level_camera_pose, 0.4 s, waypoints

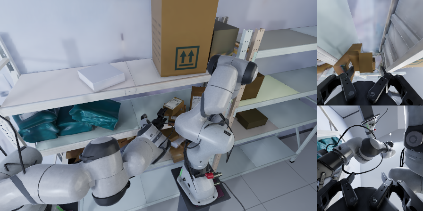R 116 710 705, -84 -43 -35, 51 -35 -79, 88. L 52 766 917, 50 -1 87, 2 -100 -2, 88. Camera 907, 0 61 80, 100 0 0
R529677426416457465551465421088 L513692479550499587502400498088

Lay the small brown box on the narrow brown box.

L511690475551501586501400500088
